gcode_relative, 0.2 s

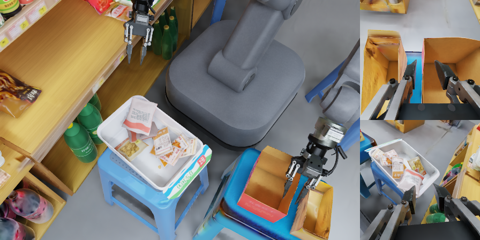R 360 -130 204, 66 38 -64, 69 -65 32, 36. L 374 484 95, 72 16 -67, 22 -98 0, 35. Camera 762 372 960, -38 -30 -88, -64 77 2

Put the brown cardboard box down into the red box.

T2 G91 G1 X-12.7 Y-3.4 Z21.6 A0.0 B0.0 C0.0 S36.4
